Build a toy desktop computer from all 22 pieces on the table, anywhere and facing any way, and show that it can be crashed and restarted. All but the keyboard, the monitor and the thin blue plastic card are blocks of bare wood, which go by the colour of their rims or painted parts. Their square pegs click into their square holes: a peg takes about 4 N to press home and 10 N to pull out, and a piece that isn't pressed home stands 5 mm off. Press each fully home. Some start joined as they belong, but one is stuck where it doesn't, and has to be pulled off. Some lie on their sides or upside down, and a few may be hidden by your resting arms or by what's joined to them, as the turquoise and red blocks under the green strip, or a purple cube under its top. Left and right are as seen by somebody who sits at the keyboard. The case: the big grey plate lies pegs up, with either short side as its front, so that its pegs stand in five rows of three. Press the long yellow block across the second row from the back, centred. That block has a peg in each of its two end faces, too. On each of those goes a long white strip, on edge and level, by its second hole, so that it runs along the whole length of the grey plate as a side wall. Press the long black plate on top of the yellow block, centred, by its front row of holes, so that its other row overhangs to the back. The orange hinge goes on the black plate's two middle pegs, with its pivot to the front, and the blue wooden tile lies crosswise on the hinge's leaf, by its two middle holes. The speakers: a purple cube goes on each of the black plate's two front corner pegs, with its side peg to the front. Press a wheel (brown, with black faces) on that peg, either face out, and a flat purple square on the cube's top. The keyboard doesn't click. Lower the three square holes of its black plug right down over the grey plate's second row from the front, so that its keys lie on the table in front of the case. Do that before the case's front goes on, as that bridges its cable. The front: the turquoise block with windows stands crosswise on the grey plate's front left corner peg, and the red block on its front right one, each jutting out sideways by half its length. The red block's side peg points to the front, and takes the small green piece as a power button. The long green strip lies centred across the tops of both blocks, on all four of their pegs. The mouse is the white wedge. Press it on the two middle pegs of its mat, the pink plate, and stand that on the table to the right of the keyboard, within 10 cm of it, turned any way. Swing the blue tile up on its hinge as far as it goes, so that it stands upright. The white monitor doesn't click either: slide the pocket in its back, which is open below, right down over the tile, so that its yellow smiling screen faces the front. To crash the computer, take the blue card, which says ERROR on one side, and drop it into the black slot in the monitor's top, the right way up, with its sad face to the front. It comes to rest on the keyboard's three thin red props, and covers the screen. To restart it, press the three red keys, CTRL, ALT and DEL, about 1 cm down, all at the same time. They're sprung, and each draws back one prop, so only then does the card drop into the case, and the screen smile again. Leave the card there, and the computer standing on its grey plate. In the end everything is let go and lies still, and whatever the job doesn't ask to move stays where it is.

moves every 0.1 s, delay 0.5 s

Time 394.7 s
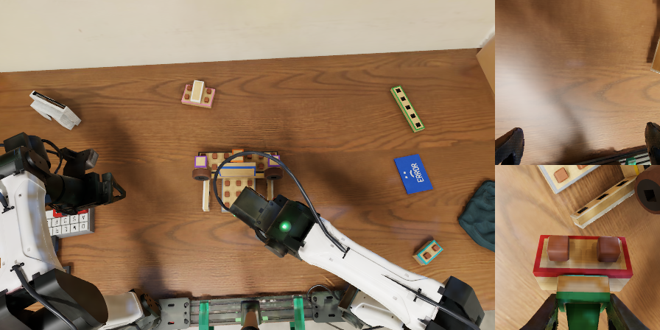C569 R519691291506593535554467578031 L418685301529595512594469514081

R527501521507509504490
R526502521507508505490
R525503525508509507490
R524504521506508506490
R524509520505508506490
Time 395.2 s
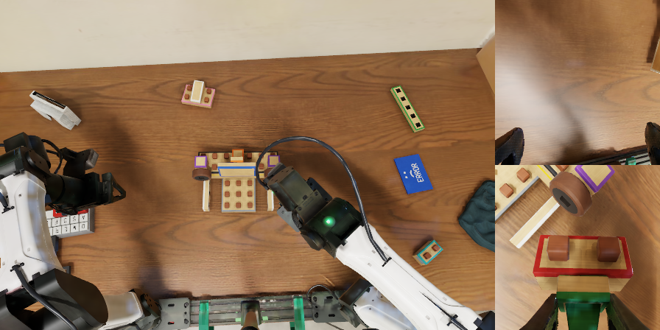C569 R529687304501586551573464559031 L418685301529595512594469514081

R523514524506509508490
R521515519504508507490
R520522519502508507490
R520528523503509508490
R517527517501508507490
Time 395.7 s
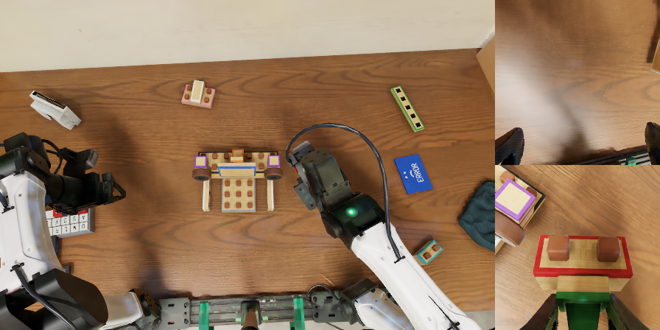C569 R538685316500578563584466543031 L418685301529595512594469514081

R518531516502510509490
R518530522506512512490
R515527514503510510490
R513536509501511510490
R511536514506512512490
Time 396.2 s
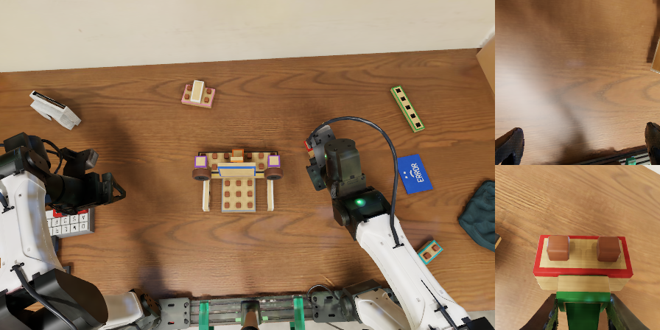C569 R546687329499569573591471528031 L418685301529595512594469514081

R510546514506514513490
R509555507503514514490
R505556502501513512490
R503551499500512510490
R503544497500511508490
